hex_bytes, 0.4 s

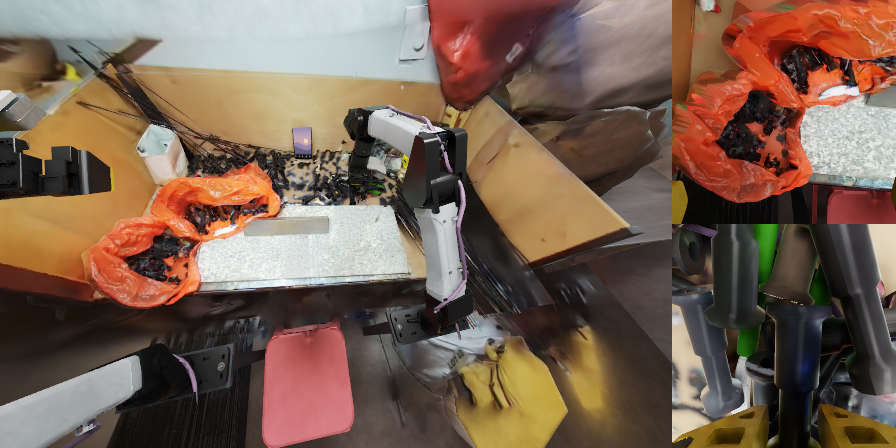R 110 500 513, 0 99 12, -4 12 -99, 23. L -390 242 196, -9 89 45, 98 0 19, 94. Camera 550, 7 85 53, 100 -8 0

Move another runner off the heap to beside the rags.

7576856A390E78A73AFFF800800800800800800000
